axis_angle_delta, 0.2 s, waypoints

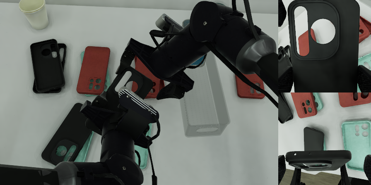R 348 -7 175, 3 51 -86, -24 -83 -50, 99. L 303 38 135, 84 11 -54, -22 -82 -52, 78. Camera 20 -28 691, 50 4 -86, 8 -100 0

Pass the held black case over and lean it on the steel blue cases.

right position: -0.7 0.7 -0.2; rotation: 0.83 -0.30 -0.47 1.1; gripper: 10.0
left position: -0.2 -0.2 0.2; rotation: -0.24 -0.20 -0.95 1.2; gripper: 6.8
